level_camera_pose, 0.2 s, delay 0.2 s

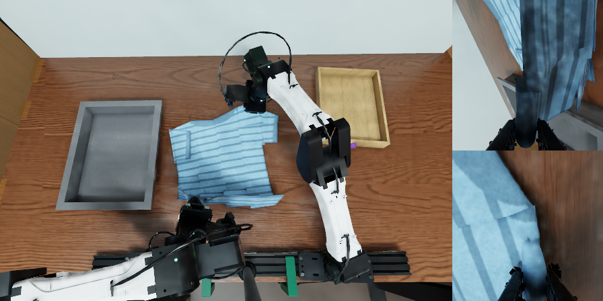R 56 754 446, -23 95 19, 4 -19 98, 11. L -96 613 92, -9 65 76, -29 71 -64, 11. Camera 799, -3 94 35, 100 3 0
R514688361477595519504481598011 L476653273491565576471571436011

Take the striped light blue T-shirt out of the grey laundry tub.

R524687370481594529518475595000 L474669270496566575479573435000
